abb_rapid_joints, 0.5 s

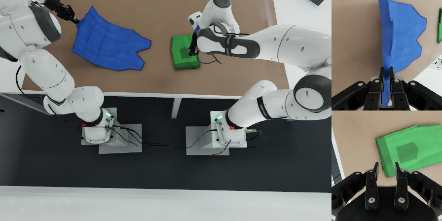R joints 46 -28 -11 -152 3 134 -48, 325 -141 164, 3 21 -98, 99 -12 0, 36. L joints 7 8 15 -110 -29 92 47, 488 504 175, -16 -57 -81, -18 -79 59, 11. Camera -266 -4 1055, 27 -1 -96, 2 -100 1
T_ROB_R: MoveAbsJ [46.0,-28.0,-11.2,-151.9,3.3,134.2,-48.1], vmax, fine, tool0;
T_ROB_R: g_MoveTo 36.2;
T_ROB_L: MoveAbsJ [7.5,7.9,14.6,-109.5,-29.0,92.0,46.9], vmax, fine, tool0;
T_ROB_L: g_MoveTo 11.4;

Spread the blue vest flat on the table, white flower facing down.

T_ROB_R: g_MoveTo 36.6;
T_ROB_L: MoveAbsJ [10.3,20.9,14.7,-105.1,-32.2,96.5,55.9], vmax, fine, tool0;
T_ROB_L: g_MoveTo 0.3;
